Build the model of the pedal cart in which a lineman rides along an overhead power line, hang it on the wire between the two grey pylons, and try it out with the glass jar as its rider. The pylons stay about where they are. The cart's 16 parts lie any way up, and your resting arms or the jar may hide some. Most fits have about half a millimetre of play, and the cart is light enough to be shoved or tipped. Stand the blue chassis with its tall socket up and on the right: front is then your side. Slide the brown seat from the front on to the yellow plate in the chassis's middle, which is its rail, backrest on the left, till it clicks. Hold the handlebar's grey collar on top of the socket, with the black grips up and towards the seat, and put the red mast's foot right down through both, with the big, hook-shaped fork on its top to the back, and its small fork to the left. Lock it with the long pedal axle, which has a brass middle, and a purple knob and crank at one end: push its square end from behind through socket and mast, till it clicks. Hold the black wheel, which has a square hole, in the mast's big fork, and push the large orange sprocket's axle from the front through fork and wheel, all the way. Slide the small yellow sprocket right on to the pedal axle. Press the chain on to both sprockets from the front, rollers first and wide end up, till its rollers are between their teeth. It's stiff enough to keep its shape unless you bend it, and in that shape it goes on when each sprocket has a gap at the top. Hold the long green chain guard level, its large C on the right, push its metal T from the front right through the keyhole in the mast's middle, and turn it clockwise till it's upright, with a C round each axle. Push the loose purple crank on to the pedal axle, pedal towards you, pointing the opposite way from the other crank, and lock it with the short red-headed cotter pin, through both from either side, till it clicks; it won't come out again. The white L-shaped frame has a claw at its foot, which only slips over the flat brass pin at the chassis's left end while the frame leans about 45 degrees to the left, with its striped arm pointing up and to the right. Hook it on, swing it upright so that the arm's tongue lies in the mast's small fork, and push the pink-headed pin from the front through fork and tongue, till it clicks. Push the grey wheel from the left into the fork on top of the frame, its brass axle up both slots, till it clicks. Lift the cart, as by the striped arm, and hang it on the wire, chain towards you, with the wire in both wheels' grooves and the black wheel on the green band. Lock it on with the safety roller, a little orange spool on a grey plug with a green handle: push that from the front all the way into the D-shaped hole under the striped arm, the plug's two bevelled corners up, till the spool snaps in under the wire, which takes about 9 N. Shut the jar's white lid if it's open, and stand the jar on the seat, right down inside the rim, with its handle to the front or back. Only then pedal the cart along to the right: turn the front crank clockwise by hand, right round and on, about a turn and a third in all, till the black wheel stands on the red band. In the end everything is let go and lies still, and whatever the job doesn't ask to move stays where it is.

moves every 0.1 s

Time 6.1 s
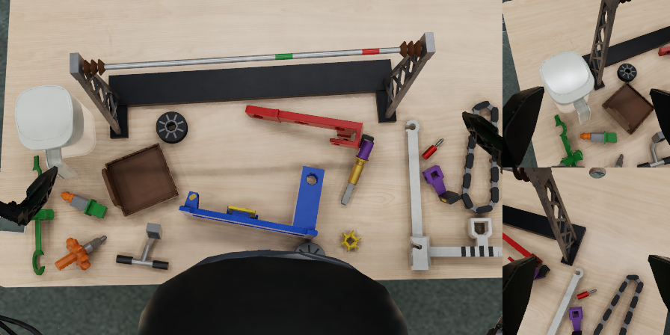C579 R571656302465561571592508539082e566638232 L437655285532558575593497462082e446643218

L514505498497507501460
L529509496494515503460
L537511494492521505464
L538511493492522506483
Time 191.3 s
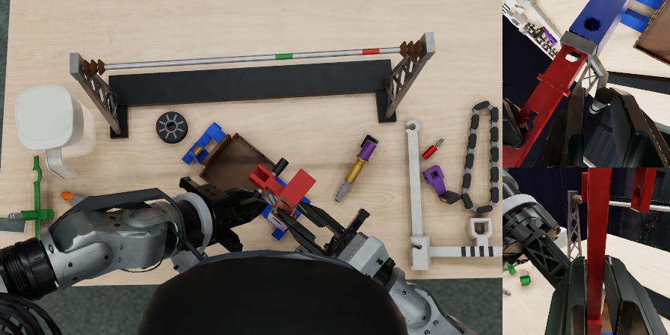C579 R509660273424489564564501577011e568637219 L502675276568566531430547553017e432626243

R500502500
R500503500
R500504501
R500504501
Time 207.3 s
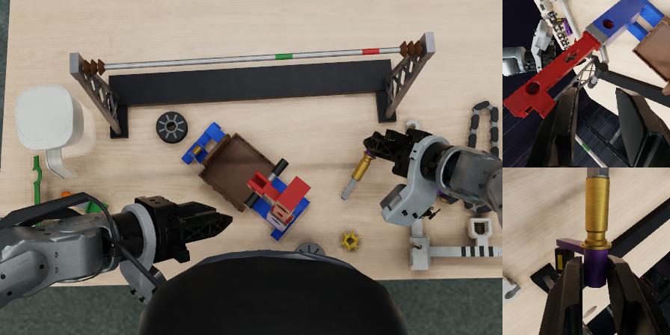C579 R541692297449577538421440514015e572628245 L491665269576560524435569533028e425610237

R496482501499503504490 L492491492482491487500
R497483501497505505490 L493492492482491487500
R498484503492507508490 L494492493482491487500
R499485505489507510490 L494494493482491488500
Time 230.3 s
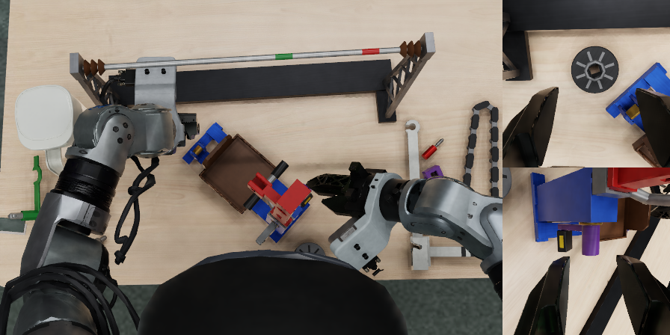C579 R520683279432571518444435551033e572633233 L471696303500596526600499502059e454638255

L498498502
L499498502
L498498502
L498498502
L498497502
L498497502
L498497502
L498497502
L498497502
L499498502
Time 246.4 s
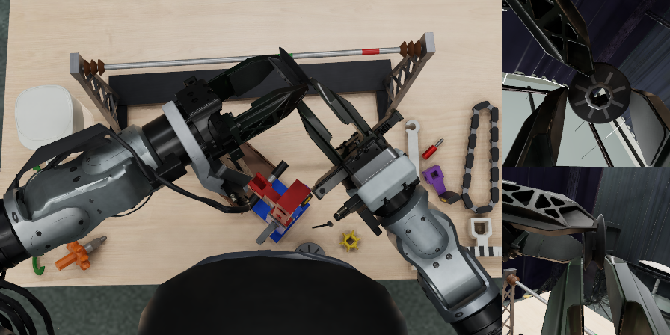C579 R512623295436467569576481562014e567638224 L509622298584501553454554571046e431616249

L500500500500500500520
L500500500500500500516
hold
L496501497
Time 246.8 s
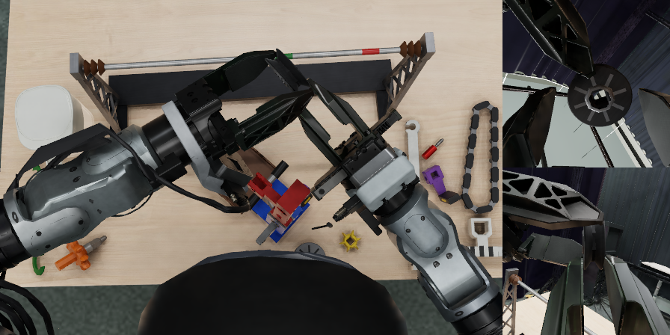C579 R511623295435467568575480563014e567638224 L509622298584501553454554571063e431616249

L491501494
L486500491
L484498489
L486498489
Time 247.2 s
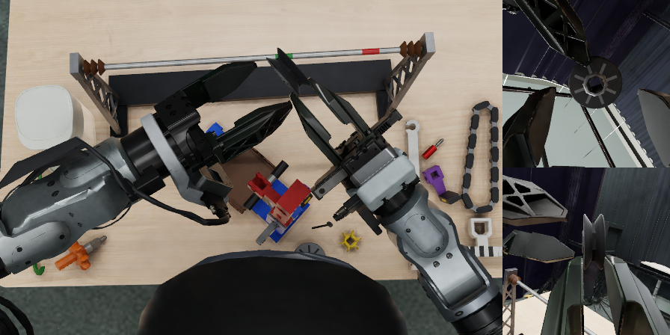C579 R511623295435467569576480562014e567638224 L504622295584502554454553571063e428612244

L489498491
L494498495
L498499498
hold
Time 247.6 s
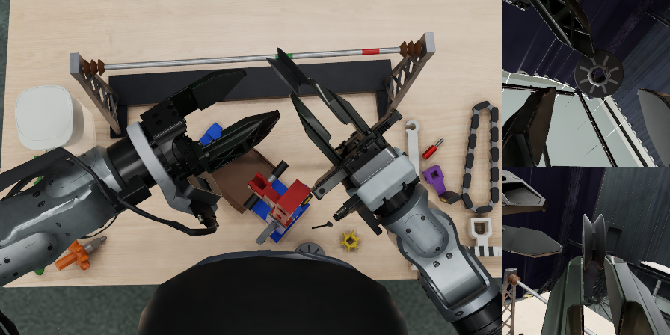C579 R511623295435467569576480562014e567638224 L502621293585501553454553572063e426610241

hold
L494510497496497498472
L490519494493493497472
L485528489491490496484
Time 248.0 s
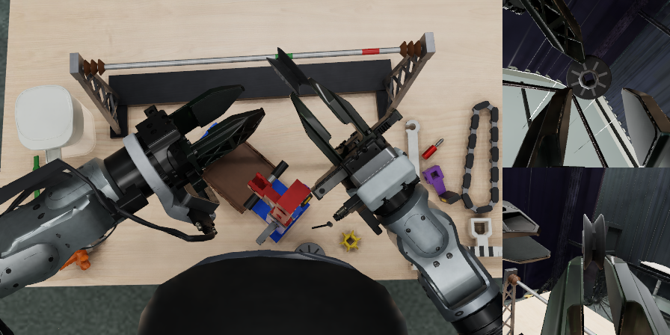C579 R512623295435467569576480562014e567638224 L500624292583501556453557567038e426611240

L483531486491489495500
L485526488492490496500
L484524487492490495500
L482527484490489494500
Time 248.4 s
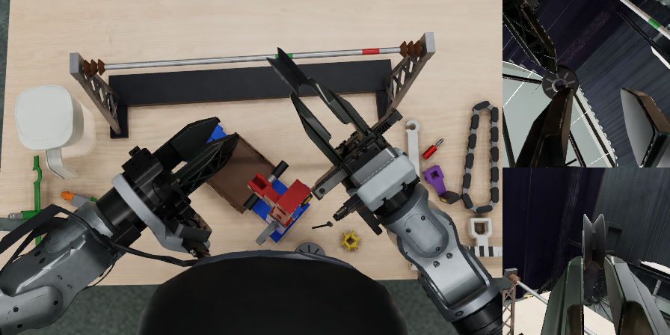C579 R512623295435467569576480562014e567638224 L493636287573505568448568551036e425614234

L484525485491490495500
L483525485492490495500
L481527483491489495500
L483525484491491496500
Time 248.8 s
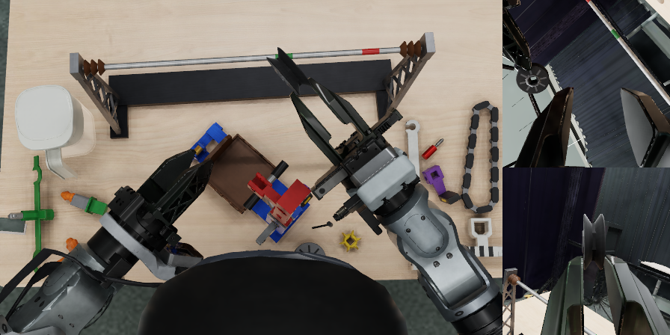C579 R512623295435467569576480562014e567638224 L486645282563508577446576536036e425616228

L482524483490490496500
L479527481489489495500
L481526482489490495500
L480526482489490495500
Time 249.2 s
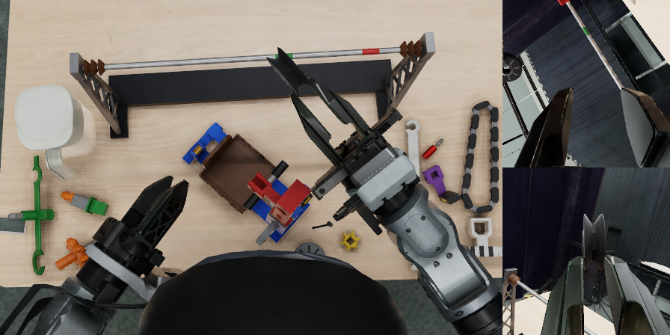C579 R512623295435467569576480562014e567638224 L479652277554513583447582521036e426618223

L478527480488489494500
L481526481488490495500
L480526481488489495500
L478528478487488494500
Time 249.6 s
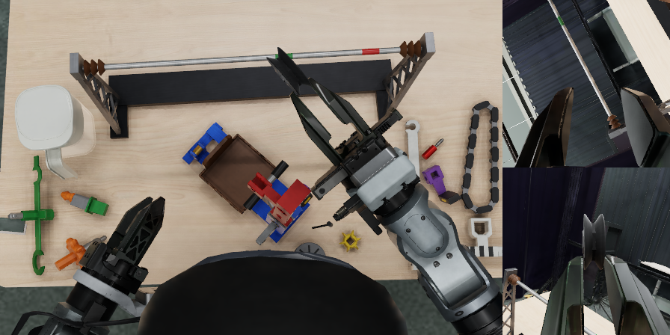C579 R512623295435467569576480562014e567638224 L472659272543519588451587505036e426618220

L480525479488490495500
L479525480488490495500
L477526479487489494500
L480524480488490495500e502498486
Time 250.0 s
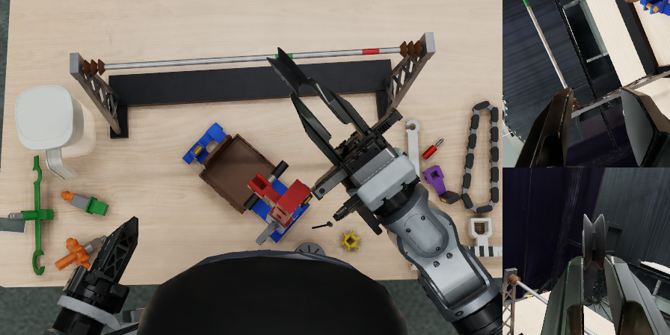C579 R512623295435467569576480562014e567638224 L464667267532528590457589487036e427618216

L480524480488489495500e502498487
L477526479487488494500
L481523482488490495500
L479524480487490494500
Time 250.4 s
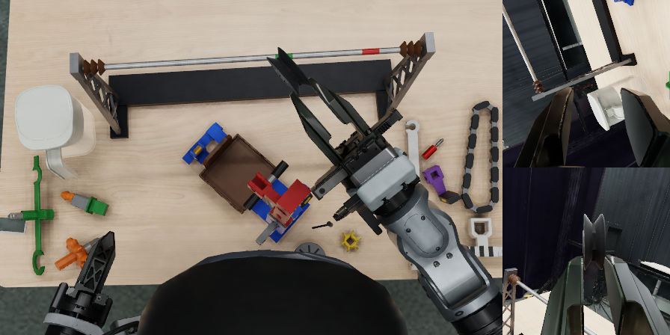C579 R512623295435467569576480562014e567638224 L456674263522536591465590473036e427618213

L477526478487488493500
L480524479488490494500
L479525480487489494500
L478527478486488493500
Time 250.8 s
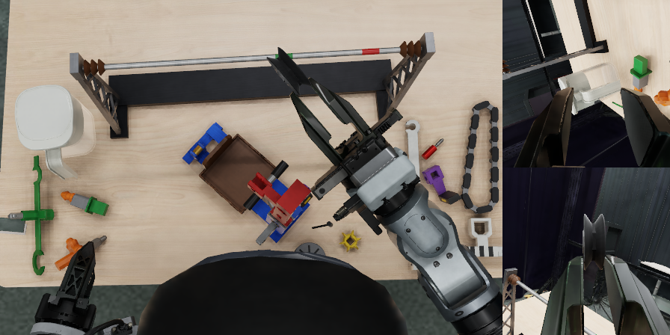C579 R512623295435467569576480562014e567638224 L449681259513545588475588459036e427618212

L481523479487490495500
L483522481488490495500
L484521482489491495500
L483521482489491495500
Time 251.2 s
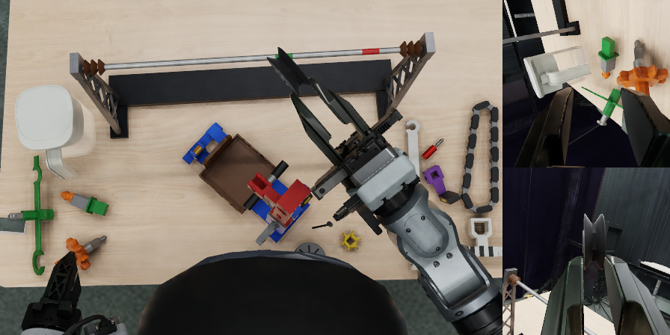C579 R512623295435467569576480562014e567638224 L442687256505553584486584448036e427618212

L487518483490493496500
L492512486493496497500
L494511487493496498500
L495511488493496498500
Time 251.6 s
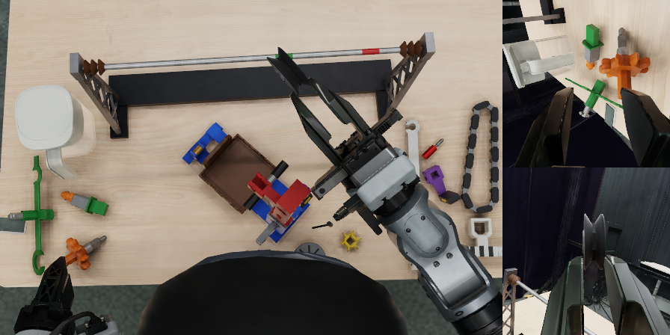C579 R512623295435467569576480562014e567638224 L439690254502558582492581442036e427618212

L494511488493496498500
L495511487494497498500
L495510487494497498500
L495510488494497498500
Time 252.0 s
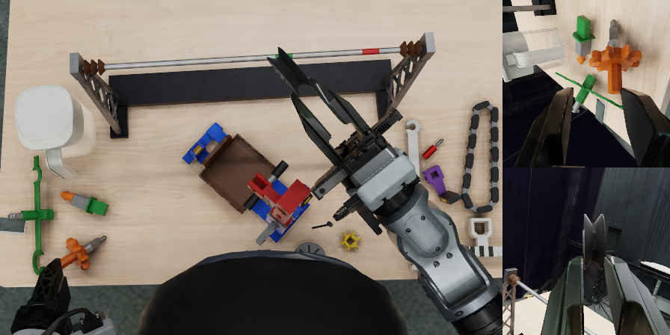C579 R512623295435467569576480562014e567638224 L437692253500561580496580439036e428619212

L495510488494497498500
L496509488495498499500
L498507488496499499500
L500505489496500500500
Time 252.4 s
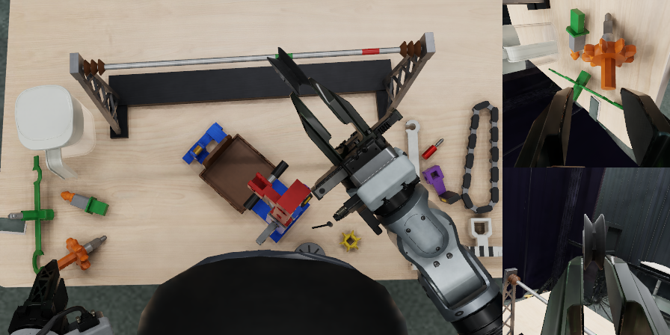C579 R512623295435467569576480562014e567638224 L436693253499562578498578438036e428619212

L501504490496500500500
L501504490496500500500
L501504490497500500500
L500504490497500500500
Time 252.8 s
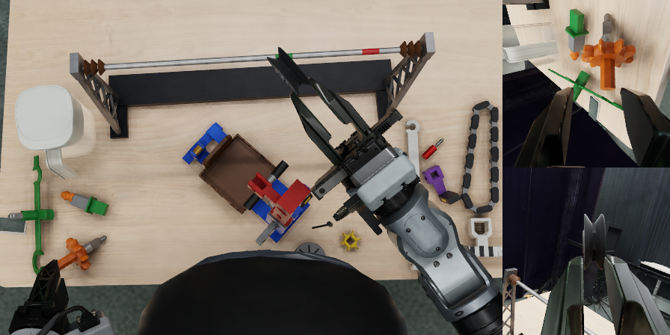C579 R512623295435467569576480562014e567638224 L436694253499562578498578438036e428619212

L500504490497500500500
L500504490497500500500
L500504490497500499500
L500504490497500499500
L501503490497500500500
L500503491497500500500
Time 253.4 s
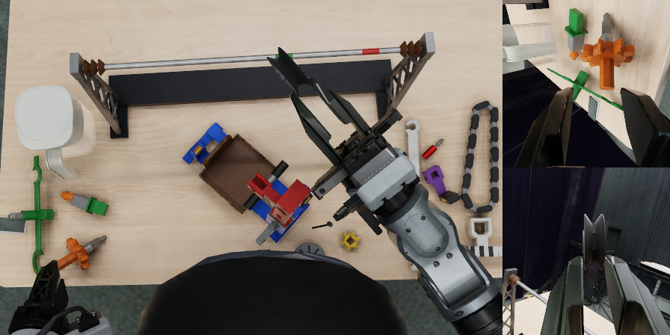C579 R512623295435467569576480562014e567638224 L436694253499562578498578438036e428619212

L500503491497500500500
L501504490497500500500
L500504490497500500500
L500504490496500500500
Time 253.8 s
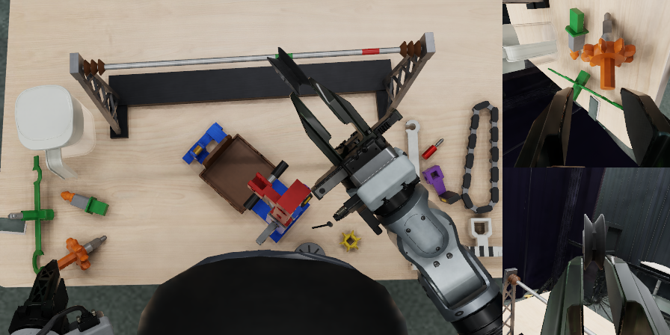C579 R512623295435467569576480562014e567638224 L436694253498562578498578438036e428619212

L501504490497500500500
L501504490497500500500
L501503490497500500500
L501503490497501499500
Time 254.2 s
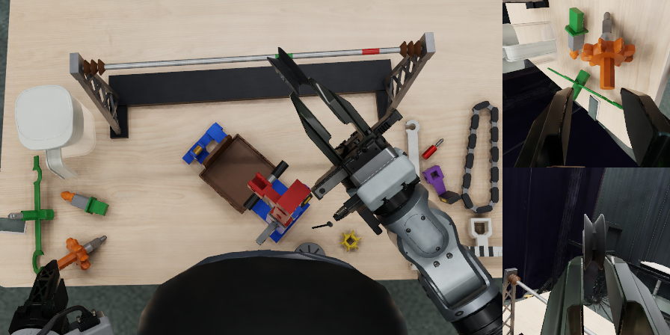C579 R512623295435467569576480562014e567638224 L436694253498562578498578438036e428619212

L501503490497501499500
L500504490496501500500
L499504490496500500500
L500504490496500500500
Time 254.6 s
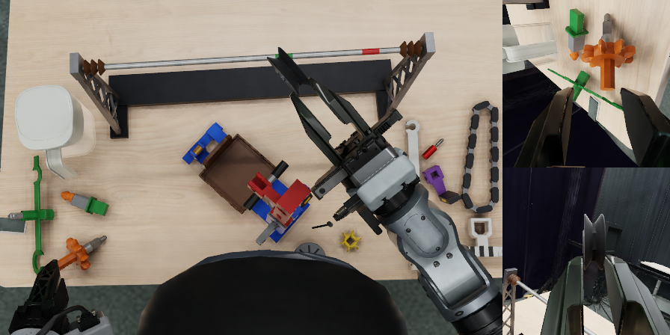C579 R512623295435467569576480562014e567638224 L436694253499562578498578438036e428619212

L500504490497500500500
L500503490497501500500
L500503490497501500500
L501503490497500500500
L500504490497500500500
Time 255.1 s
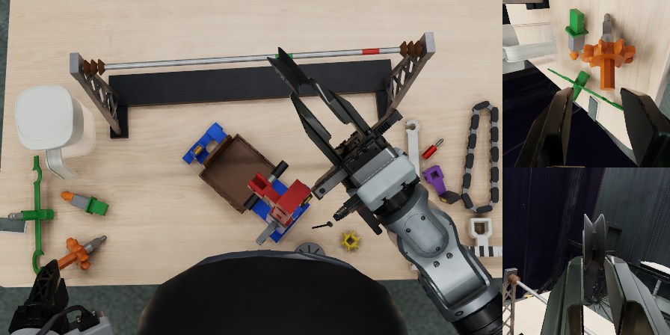C579 R512623295435467569576480562014e567638224 L436694253499562578498578438036e428619212

L500504490497500500500
L501504490497501500500
L501503490497501500500
L501503490497500500500
L501504490497500500500
L501504490497500500500
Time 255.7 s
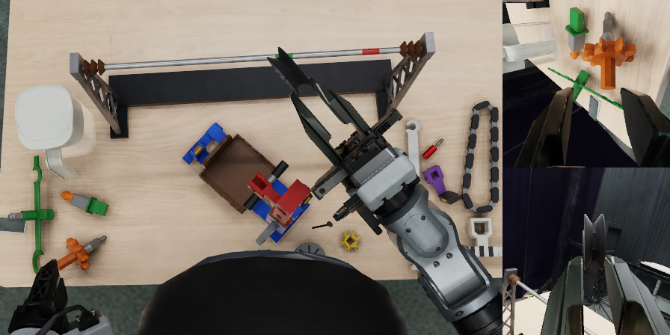C579 R512623295435467569576480562014e567638224 L436694253498562578498578438036e428619212

L501504490497500499500
L501504490497500500500
L501503490497500500500
L500503490497501500500
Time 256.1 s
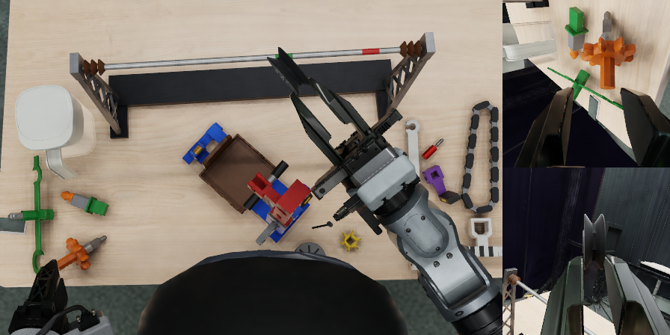C579 R512623295435467569576480562014e567638224 L435694253498562578498578438036e428619212

L501503490497501499500
L501503490497501499500
L500504489496500500500
L500504490496500500500
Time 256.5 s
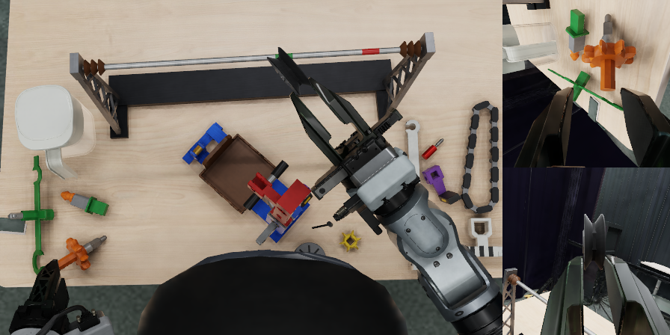C579 R512623295435467569576480562014e567638224 L436694253499562578499578438036e428619212

L500504490496500501500
L500503490497501500500
L500503490497501500500
L500503490497501500500
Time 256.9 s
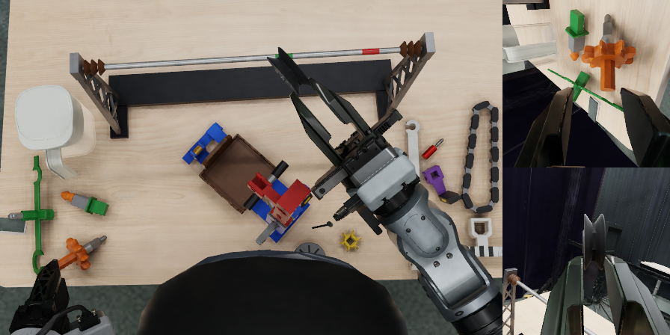C579 R512623295435467569576480562014e567638224 L436694253499562578499578438036e428619212

L499504489497500500500
L499504489497500500500
L500504490497500500500
L501504490496501500500
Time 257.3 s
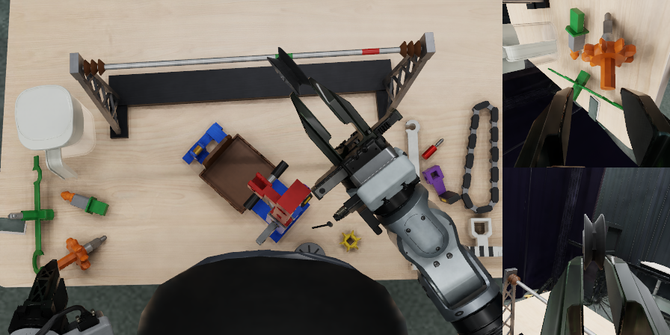C579 R512623295435467569576480562014e567638224 L436694253499562578498578438036e428619212

L501503490496501500500
L501503490497500500500
L501504490497500500500
L500504489497500500500
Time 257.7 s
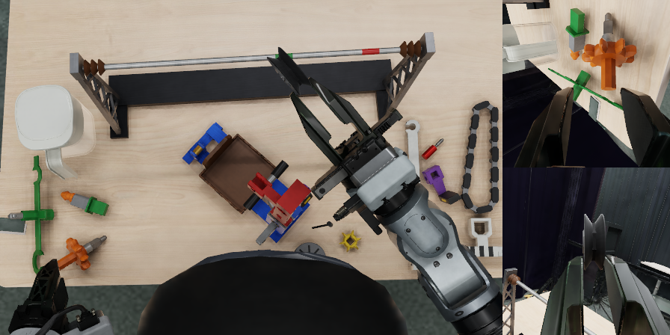C579 R512623295435467569576480562014e567638224 L436693253499562578498578438036e428619212

L501504489497500500500
L500504489497500500500
L501504489496500500500
L500504489496501500500
L501504489496501500500
L501504489497501500500
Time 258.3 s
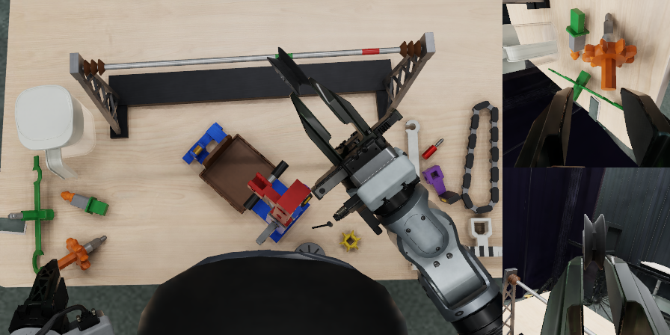C579 R512623295435467569576480562014e567638224 L436693253499562578498578438036e428619212

L500504489497500500500
L500504489496500500500
L501504489496500500500
L501504489496500500500
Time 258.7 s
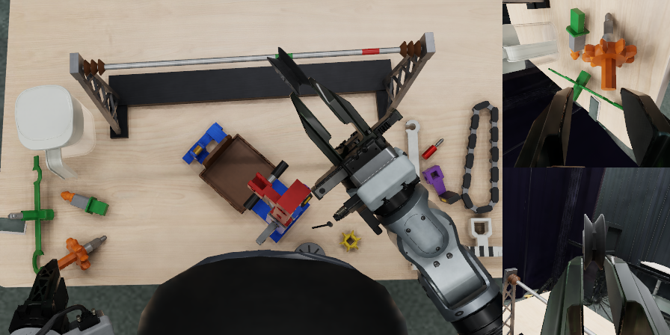C579 R512623295435467569576480562014e567638224 L436693253498562578498578438036e428619212

L500504489497501500500
L501504489497501499500
L501504489497501499500
L501504489496500500500
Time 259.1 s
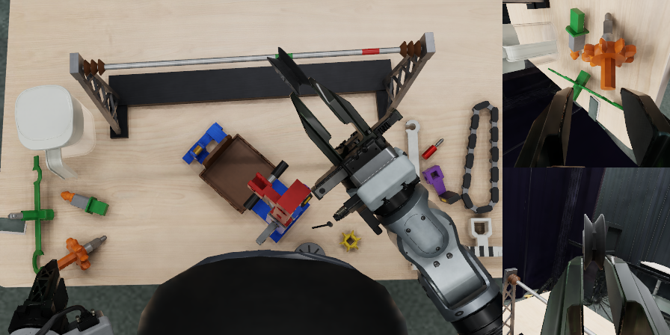C579 R512623295435467569576480562014e567638224 L436694253499562578498578438036e428619212

L500504489496500500500
L501504490496500500500
L501504489497500500500
L501503490497501500500
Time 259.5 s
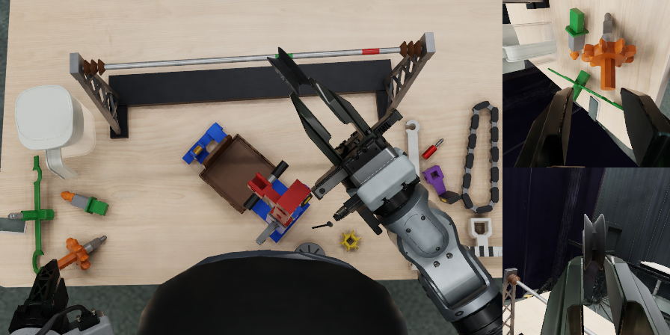C579 R512623295435467569576480562014e567638224 L436694253498562578498578438036e428619212

L501503490497501500500
L500504489496500500500
L500504489496500500500
L500504489496500500500
L501504489497501500500
L501504489497501500500
L500504489497501500500
L501504489496500499500
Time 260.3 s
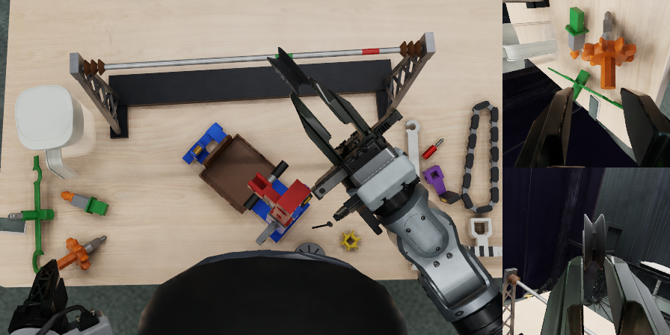C579 R512623295435467569576480562014e567638224 L435694253498562578498578438036e428619212

L501504489496500499500
L501504490496500500500
L501503490497501500500
L500503490497501500500
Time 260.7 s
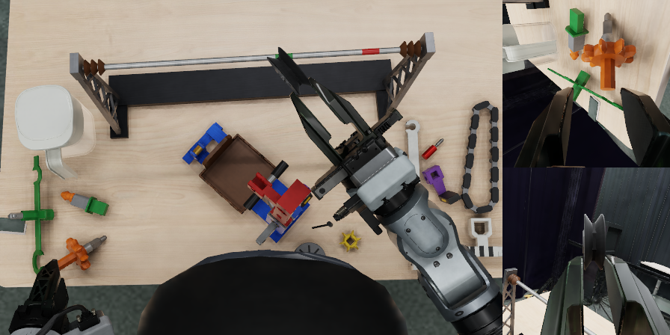C579 R512623295435467569576480562014e567638224 L436694253499562578498578438036e428619212

L500503490497501500500
L500504489497500500500
L500504489497500500500
L500504489496500500500
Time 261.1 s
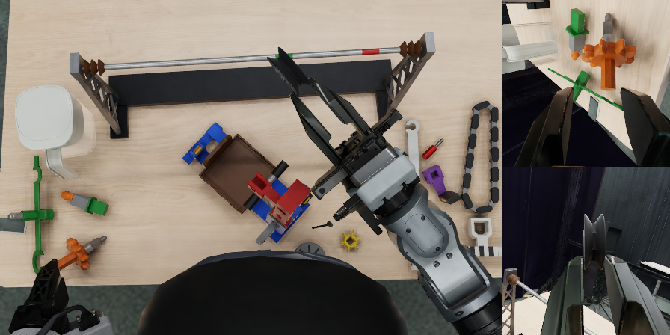C579 R512623295435467569576480562014e567638224 L436694253499562578499578438036e428619212

L500504489496500500500
L500504489496501500500
L500504490497501500500
L500504489497501500500
L500504489497500500500
L501503490497500500500
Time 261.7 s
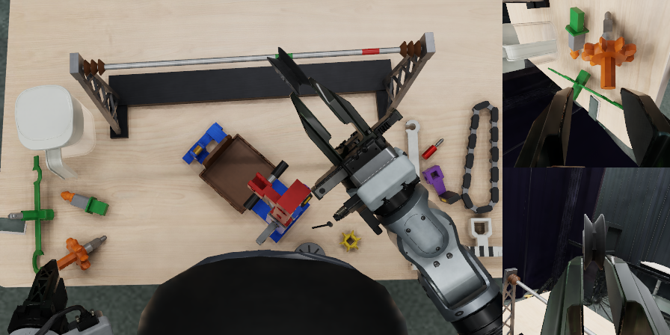C579 R512623295435467569576480562014e567638224 L435694253499562578498578438036e428619212

L501504490496500500500
L501504490496500500500
L501504489496500500500
L501503490497501500500
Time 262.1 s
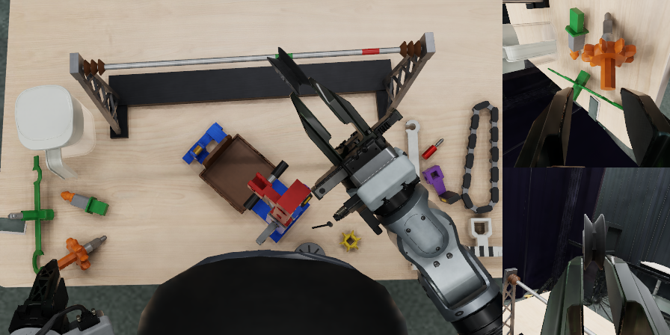C579 R512623295435467569576480562014e567638224 L436694253498562578498578438036e428619212

L501503490497501500500
L501504489497501500500
L500504489497500500500
L500504489497500500500
L501504489496500499500
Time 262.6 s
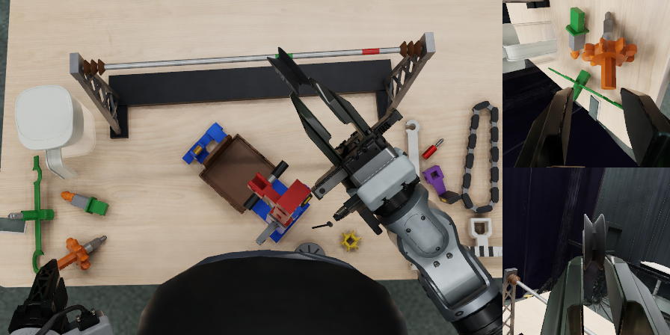C579 R512623295435467569576480562014e567638224 L436694253498562578498578438036e428619212

L501504489496500499500
L501504489496500499500
L501504489497501500500
L500504489497501500500
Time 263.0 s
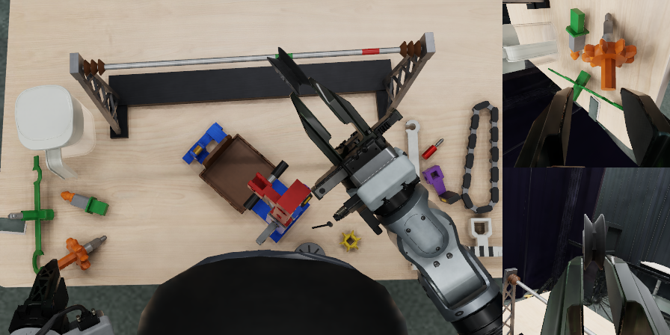C579 R512623295435467569576480562014e567638224 L436694253499562578498578438036e428619212

L500504489497501500500
L501504489496500500500
L501504489496500500500
L501504490496500500500
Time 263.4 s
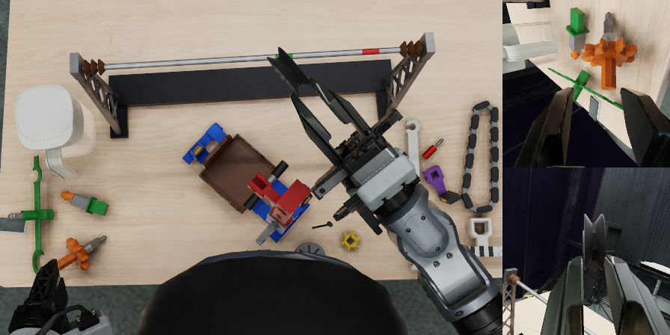C579 R512623295435467569576480562014e567638224 L436693253498562578498578438036e428619212

L501504489496500500500
L501504489497501500500
L501503489497501500500
L500504489497500500500
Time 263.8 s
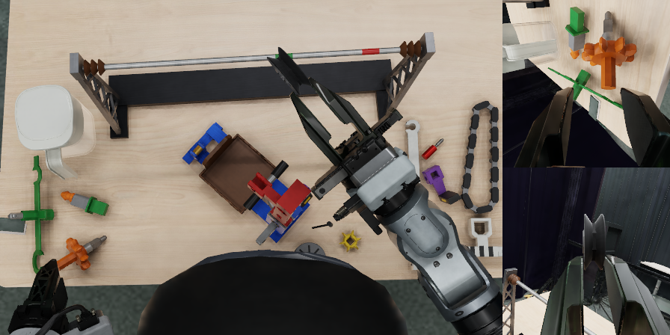C579 R512623295435467569576480562014e567638224 L435694253498562578498578438036e428619212

L501504489496500499500
L501504489496500499500
L501504489496501499500
L501504489497501500500
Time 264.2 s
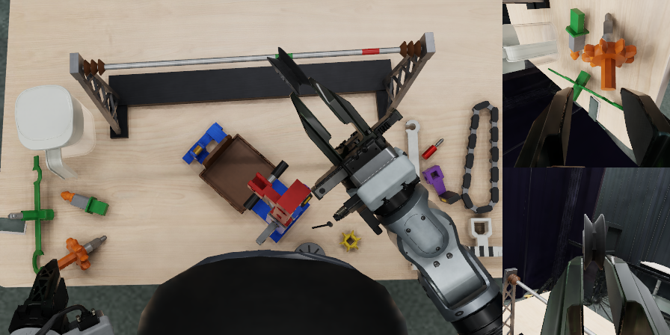C579 R512623295435467569576480562014e567638224 L436694253499562578498578438036e428619212

L501504489497500500500
L500504489496500500500
L500504489496500500500
L501503489497501500500
L501504489497501500500
L501504489497500500500
L500504489496500500500
L501504489496500500500
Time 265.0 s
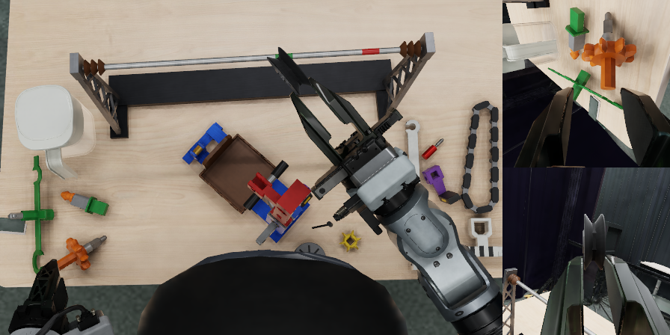C579 R512623295435467569576480562014e567638224 L436694253498562578498578438036e428619212

L501504489496501500500
L500504489496501500500
L500504489496500500500
L500504489496500500500
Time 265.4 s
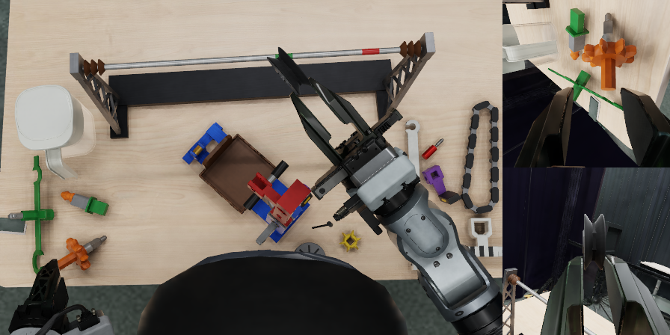C579 R512623295435467569576480562014e567638224 L436694253499562578498578438036e428619212

L500504489497500500500
L501504489497501500500
L501504489497501500500
L501504489497500499500
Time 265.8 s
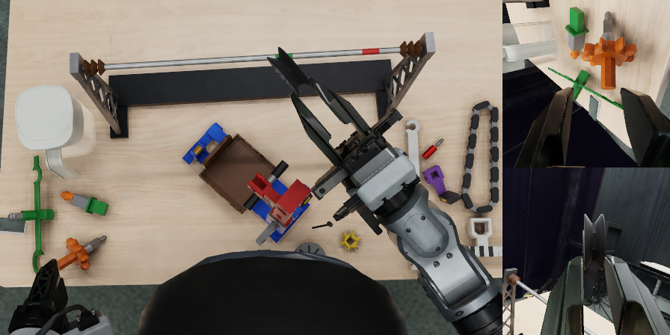C579 R512623295435467569576480562014e567638224 L435694253498562578498578438036e428619212

L501504489496500499500
L501504489496500500500
L501504489496501500500
L500503489497501500500
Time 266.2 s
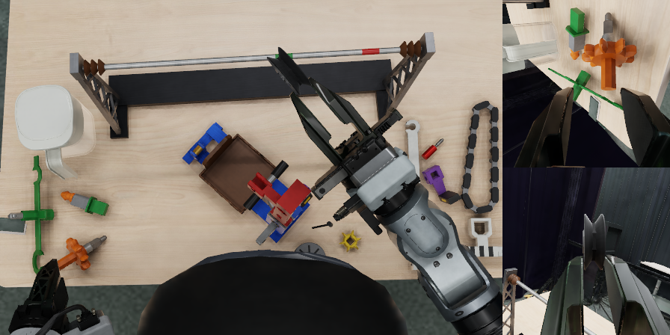C579 R512623295435467569576480562014e567638224 L436694253499562578498578438036e428619212

L501504489497500500500
L500504489497500500500
L500504489496500500500
L500504489496501500500
